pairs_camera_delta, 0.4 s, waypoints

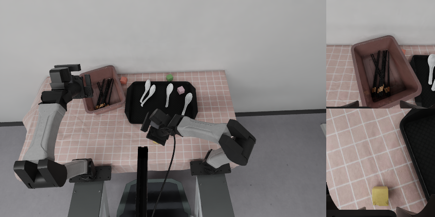R -13 153 960, -45 31 84, 30 -83 47, 55. L -373 -77 872, -2 -35 94, 100 -4 1, 73. Camera 979, 0 -48 -88

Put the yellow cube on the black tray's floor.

R: position x=-20 y=+17 z=+40 rotation rx=+0.3 ry=+0.8 rz=+1.1 grip=-1 | L: rotation rx=+0.0 ry=+0.1 rz=+0.1 grip=+1
